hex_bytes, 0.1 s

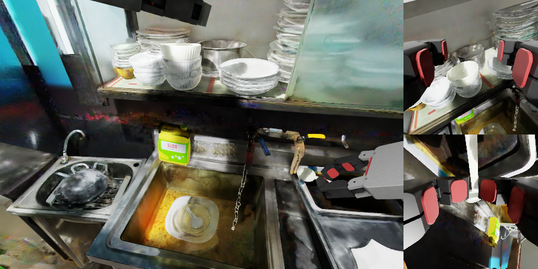R 444 551 488, -36 77 53, -65 20 -73, 2. L -51 13 487, 51 21 83, 79 28 -55, 106. Base. Head 0 35. Camera 876, 0 58 81, 100 0 0

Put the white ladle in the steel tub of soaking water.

8547337E58638187DAFFF800800800800800800000800800800800800
